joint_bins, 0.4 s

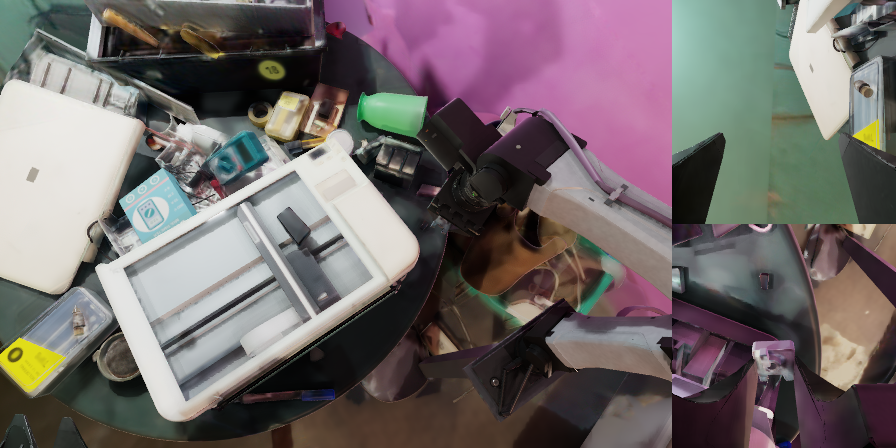R joints 8 81 66 -67 13 75, 254 -271 123, 17 -21 -96, -92 -38 -8, 26. L joints 39 51 20 6 73 112, 284 330 191, 80 -59 -12, -12 4 -99, 86. Camera 150 7 764, 28 -18 -94, -53 -85 1

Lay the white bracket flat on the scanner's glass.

177 170 224 76 126 94 0 128 128 128 128 128 128 255
